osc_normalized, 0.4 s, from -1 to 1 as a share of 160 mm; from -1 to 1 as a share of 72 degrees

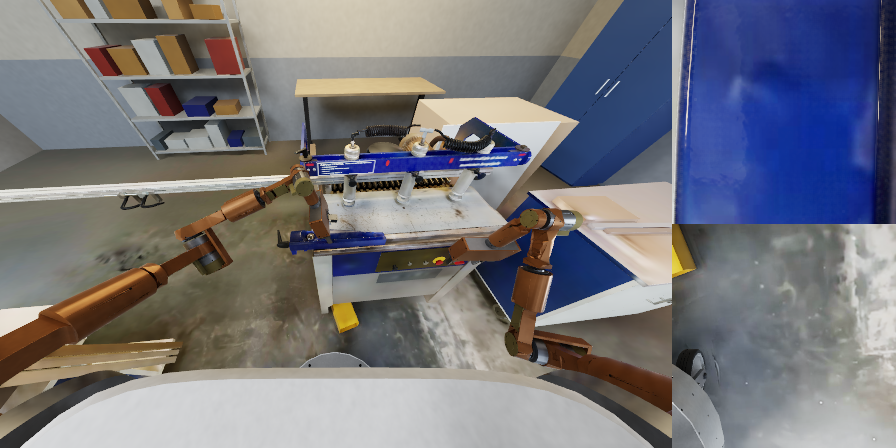R 469 -453 35, 18 0 -98, 1 -100 0, 84. L 594 26 52, 2 -29 -96, -100 -7 0, 84. Base. Camera 120 2 626, 67 0 -75, 0 -100 1

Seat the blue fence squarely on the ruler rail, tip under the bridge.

[0.000, 0.000, 0.000, 0.000, 0.000, 0.000, -0.99, 0.002, 0.015, 0.004, 0.004, -0.001, -0.002, -1.00, 0.000, 0.000, 0.000]
